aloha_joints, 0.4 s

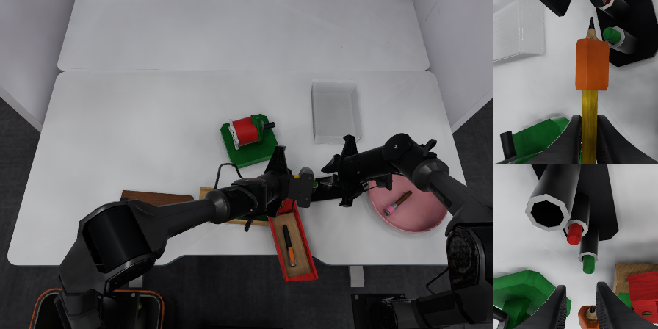R joints 4 96 -50 37 43 72, 309 -197 107, 16 45 -88, -98 14 -11, 22. L joints -55 118 -74 43 18 8, 312 -97 101, 51 -39 -77, -81 10 -58, 10. Camera -4 -4 876, 41 0 -91, 0 -100 0
[-0.959, 2.057, -1.292, 0.758, 0.320, 0.135, 0.10, 0.070, 1.677, -0.880, 0.654, 0.756, 1.264, 0.22]

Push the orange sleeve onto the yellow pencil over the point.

[-0.967, 2.061, -1.302, 0.759, 0.333, 0.130, 0.00, 0.070, 1.678, -0.873, 0.657, 0.771, 1.260, 0.16]
